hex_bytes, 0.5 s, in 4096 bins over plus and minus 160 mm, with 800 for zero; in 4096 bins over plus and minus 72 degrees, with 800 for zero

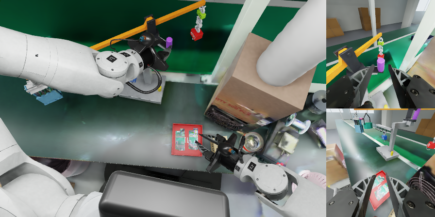R 126 750 107, -65 53 54, 64 0 77, 30. L 6 621 401, 55 50 67, 78 0 -63, 41. Camera 907, 0 96 28, 100 0 0

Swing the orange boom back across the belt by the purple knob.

800800800800800800A337FE8028F2807801801FFF
